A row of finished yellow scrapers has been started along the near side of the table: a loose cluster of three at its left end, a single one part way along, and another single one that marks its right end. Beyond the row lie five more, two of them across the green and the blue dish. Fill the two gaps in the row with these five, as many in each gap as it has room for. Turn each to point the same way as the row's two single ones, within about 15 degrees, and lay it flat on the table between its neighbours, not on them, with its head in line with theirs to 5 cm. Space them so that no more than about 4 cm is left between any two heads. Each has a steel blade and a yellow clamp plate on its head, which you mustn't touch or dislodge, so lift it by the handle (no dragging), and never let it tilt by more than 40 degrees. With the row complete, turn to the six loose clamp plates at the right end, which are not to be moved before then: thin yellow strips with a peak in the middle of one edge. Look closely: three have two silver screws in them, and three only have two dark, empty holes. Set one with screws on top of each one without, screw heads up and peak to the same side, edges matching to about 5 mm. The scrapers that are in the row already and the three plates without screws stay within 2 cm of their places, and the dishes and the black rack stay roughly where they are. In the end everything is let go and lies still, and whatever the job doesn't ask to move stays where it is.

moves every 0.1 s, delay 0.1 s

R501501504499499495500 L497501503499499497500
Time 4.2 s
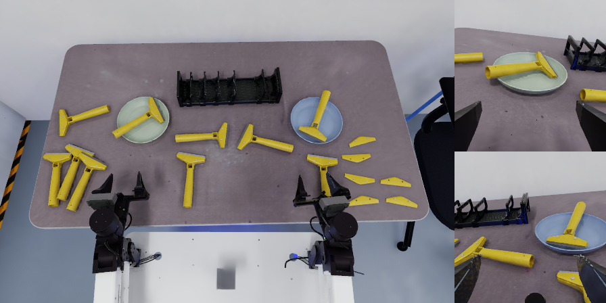C569 R569700311487516598598513511089 L419710312491518598599490511088

R502501508497499490500 L494501506497498495500
R503499518495496476500 L486500515494497489500
R506496526493493465500 L480497522493495483500
R509497535491487454500 L472494532491491477500
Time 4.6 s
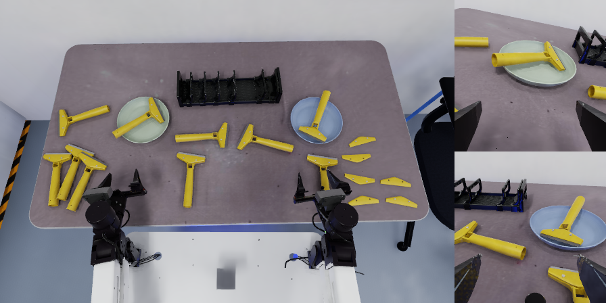C569 R569702316487528595599495514089 L415714315488529595597482518088

R510499539489483448500 L467495538489488473500
R510502541487477446493 L461497541487484471494
R511505540485474447493 L460501541485482470494
R510507538483470449494 L460505540483479470494
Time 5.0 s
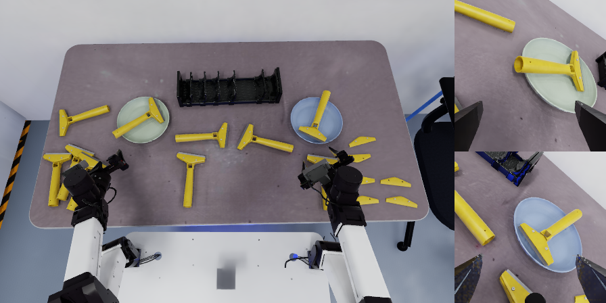C569 R569702332492552585572444540084 L401713329486551585580456540084

R510508537481467451500 L461508538482477471500
R509509536479463454500 L461510537481474472500
R509511534477461457500 L459510536481472474500
R509511533476458461495 L459511534480469476494
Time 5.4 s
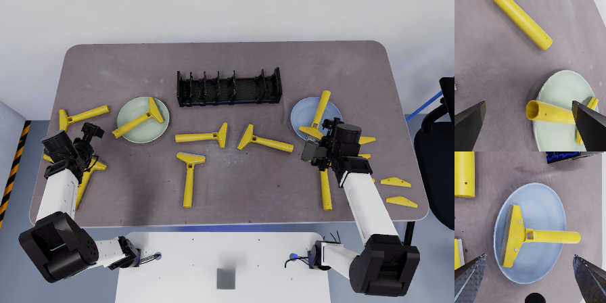C569 R571706348498574567508433574081 L386715347486573567545445570080

R509511532474456464495 L459512533480468478494
R509512531472453469495 L461513531480467481495
R508513530470452472500 L462514529480467483500
R508513524471455478500 L468513522482471486500
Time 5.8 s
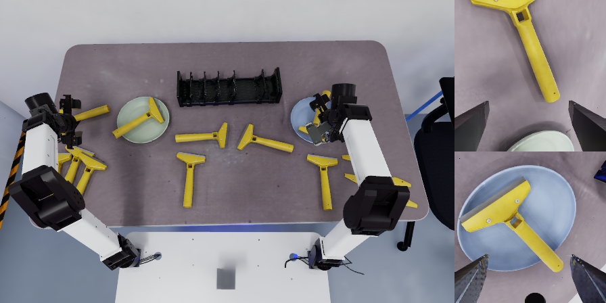C569 R575710362505591542442468575075 L370716363486589543500457590074

R506513518473459482500 L475514515484475489500
R504511507478470489500 L484512507487482493500
R501511500483480493500 L490511501490488496500
R500508495489490497500 L495509497493493498500
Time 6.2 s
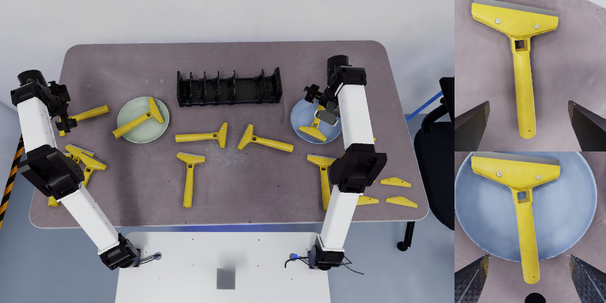C569 R579712369510597521411499546074 L361718372487596526470471591073

R499508493493495499500 L498508495495497499500
R498507494495498500500 L499507495496499500500
R498507495496499500500 L499507497
R498507495496500500500 L499508497
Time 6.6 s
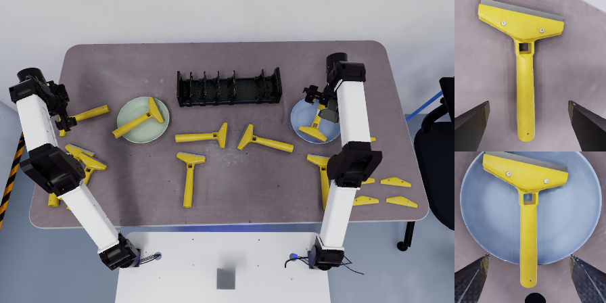C569 R580712369510598517408503540074 L361718371488597523467474591073

R498507495496500500500 L498508497
R499506496 L499506497
R499503498 L500503498
hold
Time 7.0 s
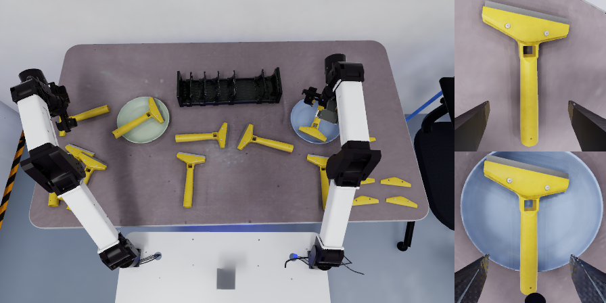C569 R579713368510598514408504539074 L360720371487597520466476591073

hold
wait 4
R501505501500500500491 L502501501499499502492
R501509502500500500491 L503501502497498504492
R503519504501499500482 L506502506494497509482
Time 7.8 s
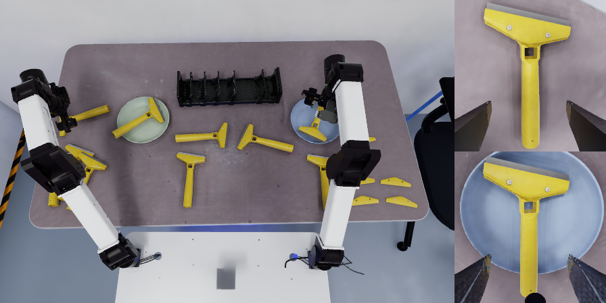C569 R579715367510599513408504539068 L360721370485597519466477591068

R505526506501499500485 L508504508492495513485
R506527508502499500487 L504518508493495512487
R505525508502499501493 L497528507495496508494
R504523507 L488533506498497504500
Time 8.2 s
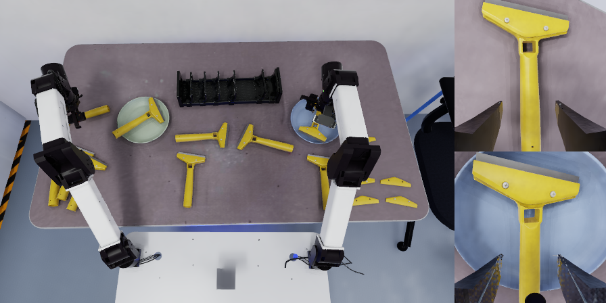C569 R580724368510599513408504539049 L363724374472595510466480592048

R503521506 L486533505
R503517504 L489526506
R502514503 L491522505
R502509503 L494515503
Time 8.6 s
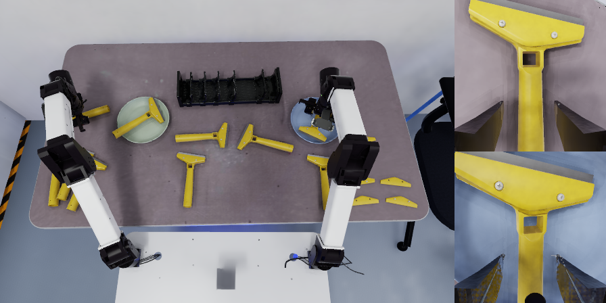C569 R581732370510599513408504539047 L359736375469595508464481592047

R501506503 L496510502
R501503501501500500460 L497504502500500501460
R501502500500500500460 L498503501500500500460
R501500501500500500468 L498501501500500500469
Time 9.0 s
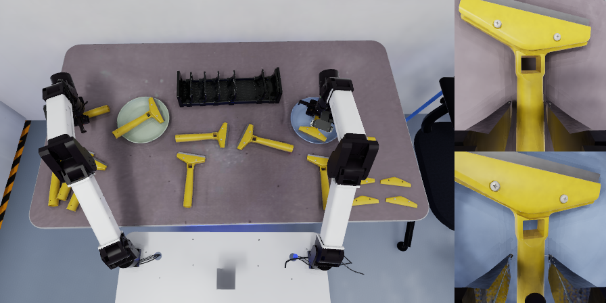C569 R582734370510599514408504539028 L358739376469595508465481592028

R500498501501500501477 L499500501500500500477
R501498501501500501477 L500501500500500500477
R501498501501500500477 L499500500500500500477
R500494500 L501496499
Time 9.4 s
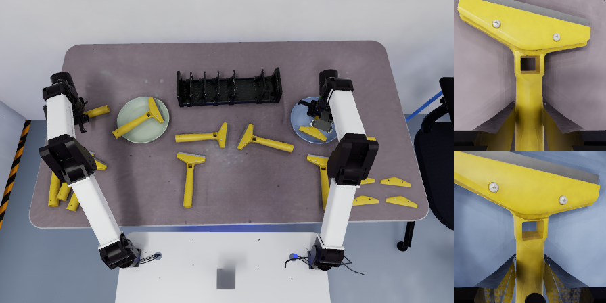C569 R582735370510599514408504539024 L358739376469595508465481592024

R499490499 L503490499
R496480494501504501490 L507476496
R493472490501509502490 L510463494
R488474481502522504490 L515453492501503501490
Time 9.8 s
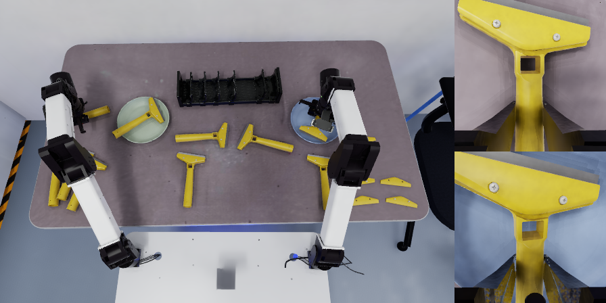C569 R581731369510599514409503542024 L360736374470595506465483592024

R485483474502533505490 L518452488500506500490
R482493467502544507490 L523465479497515499490
R481499465502551507490 L527477472494522497490
R481500465503554507490 L531489468494533496490
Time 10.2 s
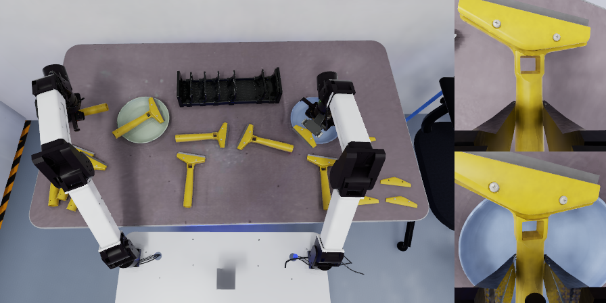C569 R574725360510599511435499576024 L366721368471595508476485596024

R480499466504555506490 L533494465494541496490
R480499465504556506490 L535497464496545496490
R480500465504556506490 L534497464498547496490
R480500466503556505490 L534497463501547496490
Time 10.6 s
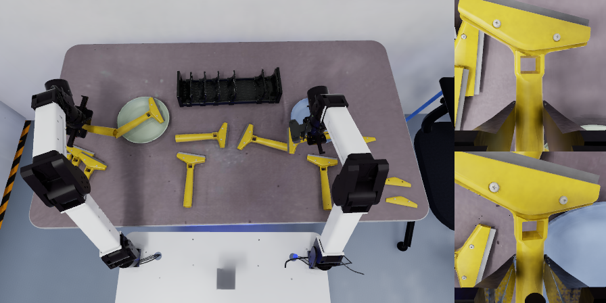C569 R567725349511599506497494600024 L379720352482598510524495597024

R479500466503556505490 L534497463502548495490
R479500465503556504490 L535498463504548496490
R479499465503557504490 L536499463506548496490
R480502466503557503490 L536506463508547496490
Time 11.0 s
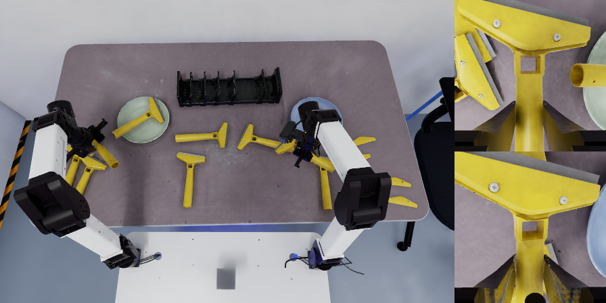C569 R563725338511599500561493579024 L391720336496599516574492567024

R480504466503557502490 L535512464510547496490
R482508470502551501490 L530518470510541496490
R483511474502546501490 L526520477511535496490
R488510483502534501490 L518515487510524497490
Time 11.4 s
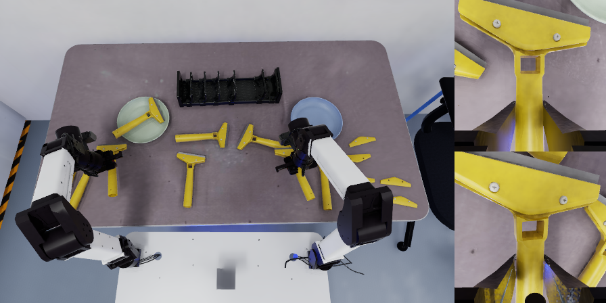C569 R560728325509599494597492525024 L403727321512597520597484519024

R492506491503523500490 L513508494508516498490
R496501499503512500490 L507501501506508498490
R498499501502505500490 L505497502504503498490
R499499503 L504496503504501498490
